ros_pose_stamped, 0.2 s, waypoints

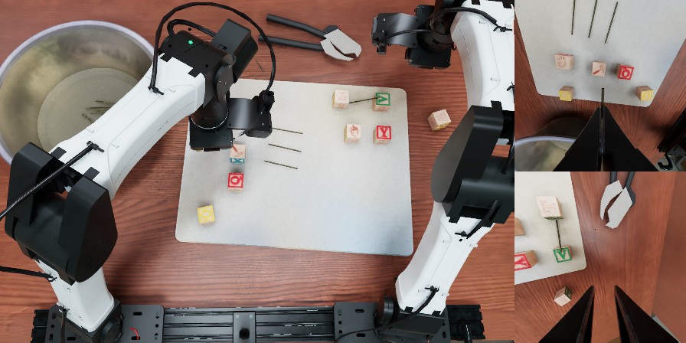R 488 -317 135, 31 -4 -95, 94 -12 32, 26. L 314 59 131, 1 0 -100, -100 -5 -1, 3. Camera 16 -7 856, 31 -1 -95, -1 -100 1
right_pose: {position: {x: 0.4880, y: -0.3170, z: 0.1345}, orientation: {x: 0.740, y: 0.653, z: 0.106, w: 0.120}}
right_gripper: {position: 0.0256}
left_pose: {position: {x: 0.3143, y: 0.0594, z: 0.1310}, orientation: {x: -0.725, y: 0.688, z: -0.002, w: 0.004}}
left_gripper: {position: 0.0034}

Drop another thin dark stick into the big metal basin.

right_pose: {position: {x: 0.4883, y: -0.3170, z: 0.1348}, orientation: {x: 0.741, y: 0.652, z: 0.107, w: 0.121}}
right_gripper: {position: 0.0268}
left_pose: {position: {x: 0.3257, y: 0.1046, z: 0.1517}, orientation: {x: -0.757, y: 0.653, z: -0.016, w: 0.007}}
left_gripper: {position: 0.0000}
